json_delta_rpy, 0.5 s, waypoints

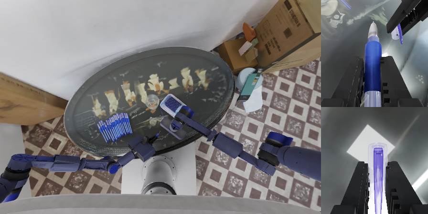R 272 -69 27, -3 2 -100, -59 -81 0, 9. L 223 32 54, 55 -70 -45, -50 -71 49, 10. Base. Head 0 76. Camera 216 0 932, 22 0 -97, 2 -100 0

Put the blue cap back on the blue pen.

{"right": {"position": {"x": 11.1, "y": 25.7, "z": 15.2}, "rotation": {"roll": 2.1, "pitch": 3.0, "yaw": -0.4}, "grip": 0.00}, "left": {"grip": 0.00}}
